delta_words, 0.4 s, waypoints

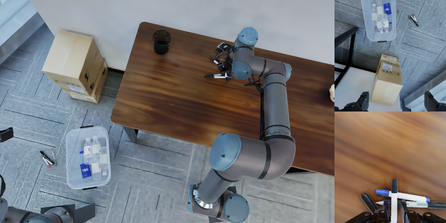R 358 1083 548, 0 100 0, -98 0 -17, 22. L -563 857 179, -4 88 48, -100 0 -9, 87. Camera 1854, 5 96 29, 100 -5 0

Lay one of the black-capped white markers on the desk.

R right 1 down 9 near 1 tipaway 0 open 1
